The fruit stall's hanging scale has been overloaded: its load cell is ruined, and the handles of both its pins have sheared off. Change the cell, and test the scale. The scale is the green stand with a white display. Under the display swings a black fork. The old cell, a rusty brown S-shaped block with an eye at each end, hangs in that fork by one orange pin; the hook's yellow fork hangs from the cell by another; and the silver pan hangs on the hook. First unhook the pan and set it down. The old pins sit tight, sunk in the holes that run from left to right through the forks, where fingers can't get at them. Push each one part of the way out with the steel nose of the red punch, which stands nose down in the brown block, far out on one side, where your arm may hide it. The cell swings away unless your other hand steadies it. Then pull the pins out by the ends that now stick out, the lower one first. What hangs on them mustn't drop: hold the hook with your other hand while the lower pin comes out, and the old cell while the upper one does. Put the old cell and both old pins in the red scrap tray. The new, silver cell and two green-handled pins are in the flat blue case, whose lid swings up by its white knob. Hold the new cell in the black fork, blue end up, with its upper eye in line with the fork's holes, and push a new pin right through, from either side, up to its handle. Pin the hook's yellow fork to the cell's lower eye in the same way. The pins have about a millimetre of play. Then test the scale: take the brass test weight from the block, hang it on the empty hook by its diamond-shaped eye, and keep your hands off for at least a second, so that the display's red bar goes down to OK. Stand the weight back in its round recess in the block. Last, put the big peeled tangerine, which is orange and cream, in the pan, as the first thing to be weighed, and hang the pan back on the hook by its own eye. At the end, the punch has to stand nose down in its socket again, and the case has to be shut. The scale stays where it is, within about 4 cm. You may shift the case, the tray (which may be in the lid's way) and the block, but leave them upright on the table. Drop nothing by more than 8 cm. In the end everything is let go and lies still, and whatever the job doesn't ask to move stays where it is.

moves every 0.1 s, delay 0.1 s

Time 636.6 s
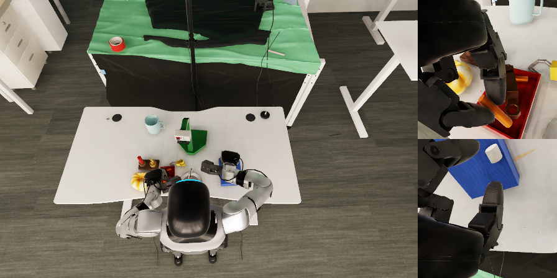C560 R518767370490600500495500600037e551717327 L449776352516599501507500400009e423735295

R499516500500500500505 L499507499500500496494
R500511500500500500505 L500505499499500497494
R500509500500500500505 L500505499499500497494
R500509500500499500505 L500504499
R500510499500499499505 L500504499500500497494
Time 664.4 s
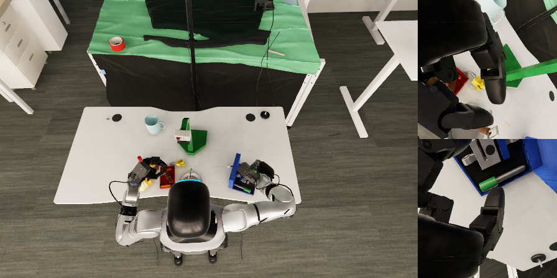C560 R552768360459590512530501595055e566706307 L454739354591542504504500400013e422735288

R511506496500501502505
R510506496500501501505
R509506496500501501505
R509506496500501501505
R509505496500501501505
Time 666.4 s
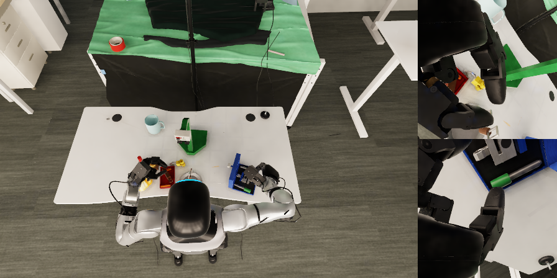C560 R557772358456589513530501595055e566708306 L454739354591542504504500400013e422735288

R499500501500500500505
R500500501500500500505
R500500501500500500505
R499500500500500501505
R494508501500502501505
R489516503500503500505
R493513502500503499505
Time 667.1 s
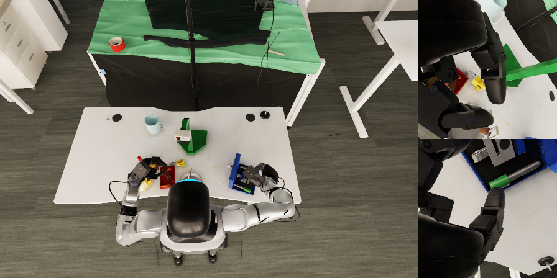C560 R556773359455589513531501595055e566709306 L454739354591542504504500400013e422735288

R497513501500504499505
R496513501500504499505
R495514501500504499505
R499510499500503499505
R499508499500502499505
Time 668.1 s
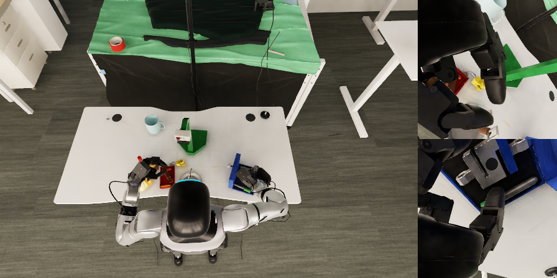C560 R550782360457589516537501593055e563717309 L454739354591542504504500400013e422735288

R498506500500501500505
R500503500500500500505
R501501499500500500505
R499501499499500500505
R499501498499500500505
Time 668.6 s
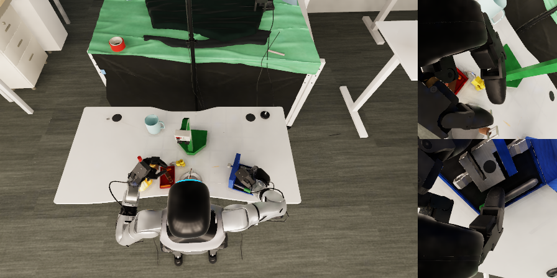C560 R550783360457589517539501592055e562719309 L454739354591542504504500400013e422735288

R501501498499500500505
R500501499500500500505
R500501499500500500505
R501501499500500500505
R500500500500500500505
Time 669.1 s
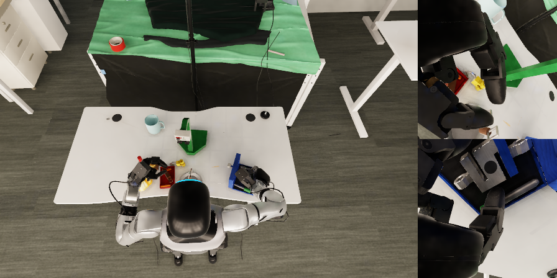C560 R550784360458589517539501592055e562719309 L454739354591542504504500400013e422735288

R500500500500500500505
R500500500500500500505
R500500500500500500505
R500500500500500500460 L501500500500500500526
R500500500500500500460 L500500500500500500526
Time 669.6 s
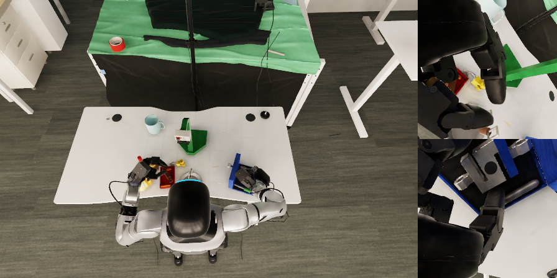C560 R550784360457589517539501592052e562718309 L454739354591542504504500400015e422735288

R502485500500500501460 L505498501500505498522
R504470500499499502462 L511497501500510496515
R503460500499498503462 L514496501500513494511
R497472503501498504462 L510498499499509495508
R496472501498496509490 L513497500499511493507
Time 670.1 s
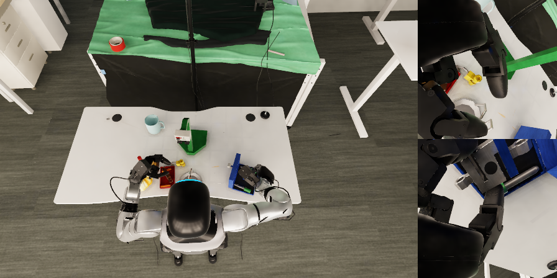C560 R553775359457589515538503592042e565711307 L457737354592539495494501400032e422735292

R498466499496493515490 L518495501499516491506
R500471501498494512490 L514496501499512493506
R493472502498493514490 L514498499499513493505
R491470502496491516490 L517496499499516491505
R489465501495490519490 L522493501499520489505
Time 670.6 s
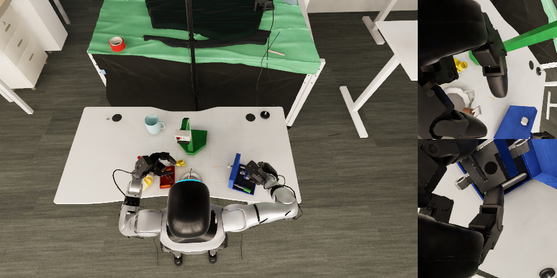C560 R552764357442581503528517594042e567703305 L463735355593530477475503403034e424736298

R486466501495490520490 L522494501499521489505
R482468501495491520490 L522495501499521489505
R479469501495491519490 L522495500499521489505
R475472501495491519490 L522494500499521490505
R473474500495491519490 L521494500499521490505
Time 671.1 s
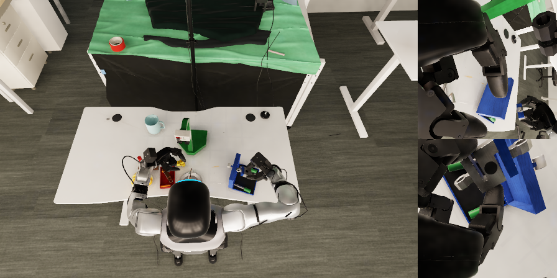C560 R545752355422561484507533594042e567698304 L472732356585516449448509415034e429736309

R468477500495491519490 L514496500499514493505
R464478500495490520490 L506499499499506496505
R461480500494490520490 L502499499500502498505
R460481500494490520490 L502497499501502498505
R459483500494490519490 L502498499500501499505
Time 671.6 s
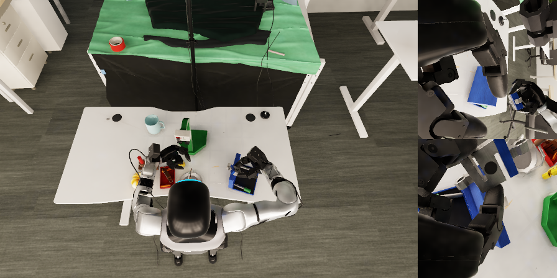C560 R531745354412535467484543589042e567700307 L476732357578510438437512423034e433735315

R458484500495490519490 L503497499500501499505
R471487501497494513490 L502497499500501499505
R471487501497494513490 L501498500500501499505
R466487501496493515490 L501498500501500499505
R470488500497493514490 L500499500500500500505
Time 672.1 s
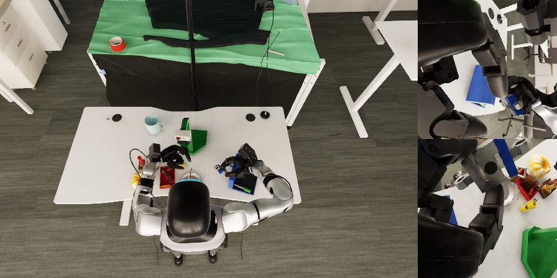C560 R516741353412512454464546581042e565705312 L477731356577509437436513424034e434735315

R470488500497493514490 L500500500500500500505
R466488501497493515490 L500500500500500500505
R470488501498494513490 L500501500500500500505
R473490501497495512490 L500501500500500500505
R473490501497494513490 L500501500500500500505
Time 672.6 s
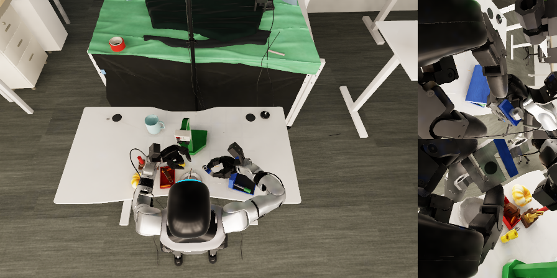C560 R504739351416493446448544574042e561711318 L477731356577509437436513424034e434735315

R471490501497494513490 L500500500500500500505
R482491501499496509490 L500500500500500500505
R485491501499497507490 L500500500500500500505
R485491500499496508490 L500500500500500500505
R484491500499496508490 L500500500500500500505
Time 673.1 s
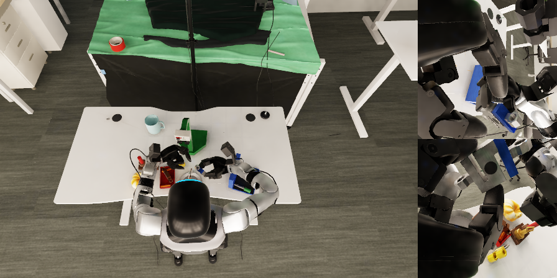C560 R494738351422479441438540567042e556717322 L477731356577509437436513424034e434735315

R487492501499497507490 L500500500500500500505
R489492501500497506490 L500500500500500500505
R489491500500497506490 L500500500500500500505
R489491500500497506490 L500500500500500500505
R489491500500498507490 L500500500500500500505
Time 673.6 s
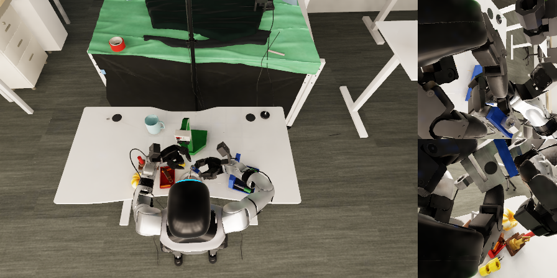C560 R489738350426472439433538564042e553719324 L477731356577509437436513424034e434735315

R491492501500498506490 L500500500500500500505
R494491501501499504490 L500500500500500500505
R497492501501499503490 L500500500500500500505
R497492500501499503490 L500500500500500500505
R497491500502499503490 L500500500500500500505
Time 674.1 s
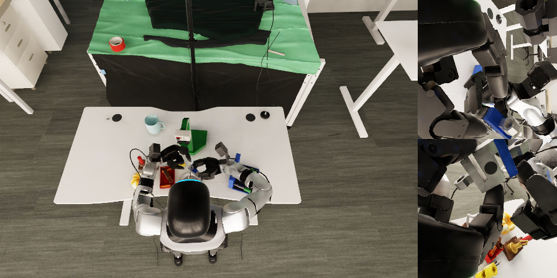C560 R487738350427469439431537563042e551720325 L477731356577509437436513424034e434735315

R497491500502499503490 L500500500500500500505
R497493500501499503490 L500500500500500500505
R498495501 L500500500500500500505
R499496501 L500500500500500500505
R500498501 L500500500500500500505
L500500500500500500505
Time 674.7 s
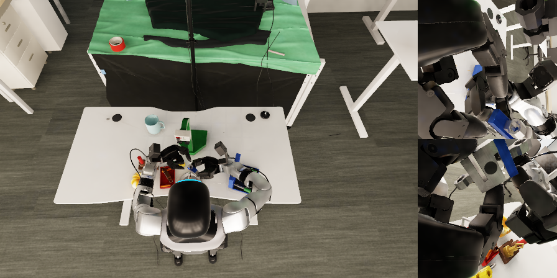C560 R487736350429468438430535562042e551720325 L477731356577509437436513424034e434735315

L500500500500500500505
L500500500500500500505
L505501496500500500505
L508502493500500500505
L510502491499500500505
L507502494500500501505
L506502495500500501505
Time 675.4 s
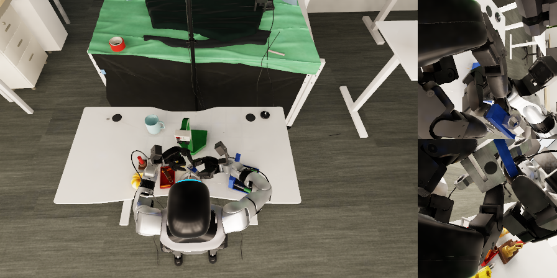C560 R487736350429468438430535562042e551720325 L479731354577508437436514424034e434736314

L506503495500500501505
L507503494499500501505
L507503494499500501505
L507503494500500501505
L506502495500500501505
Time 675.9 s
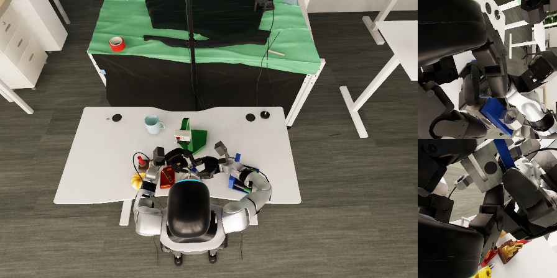C560 R487736350429468438430535562042e551720325 L482731352577508437437514424034e435737312

L504502497500500501505
L502502498500500501505
L501502499500500501505
L500502499500500501505
L500502499500500501505
L500502499500500501505
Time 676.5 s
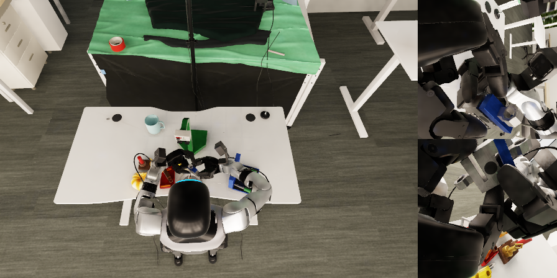C560 R487736350429468438430535562042e551720325 L483732352577508437437513424034e435737312

L500501499500500500505
L500500500500500500505
L500500500500500500464
L500500500500500500464
L500500500500500500477
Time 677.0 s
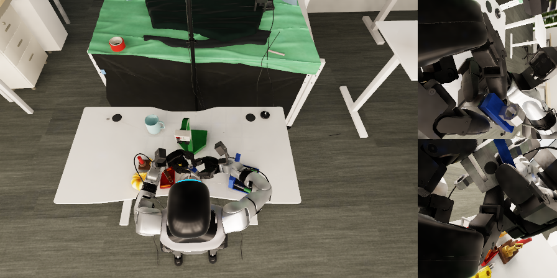C560 R487736350429468438430535562042e551720325 L483732351577508437436513424021e435738311

L500500501500500500486
L500500501500500500486
L500500500500500500486
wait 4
R500500500500500500528
R500500500500500500528
R510505508500500500525
R521509517501500499516
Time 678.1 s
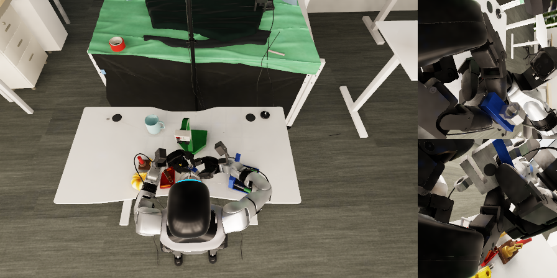C560 R487736350429467438429534562052e552720325 L483732351577509437437513424017e435738311

R526505519504504492511
R524498514506508486508
R521493507506510482507
R516491504507510482506
R517493503507510482505
